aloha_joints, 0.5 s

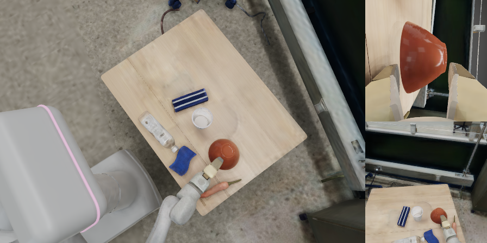R joints -84 100 90 112 -138 21 -50, 454 -146 58, 95 23 -20, 19 5 98, 69. Camera 294 -117 1394, 10 15 -98, 84 -55 0
[-1.458, 1.744, 1.564, 1.948, -2.408, 0.373, -0.877, 0.53]

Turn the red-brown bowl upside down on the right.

[-1.538, 1.713, 1.533, 1.989, -2.353, 0.325, -0.908, 0.54]
